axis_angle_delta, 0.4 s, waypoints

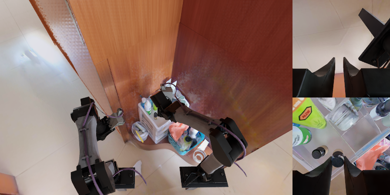R 321 -42 339, 66 -3 -75, -6 -100 -1, 19. L 158 271 382, 10 -23 -97, -89 -46 2, 13. Camera -146 43 1160, 57 1 -82, -1 -100 -2

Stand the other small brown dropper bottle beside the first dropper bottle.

right position: -0.4 -0.1 -1.8; rotation: -0.89 -0.17 -0.43 0.4; gripper: 0.0
left position: 0.0 0.0 0.0; rotation: 0.72 -0.20 -0.67 0.2; gripper: 1.2
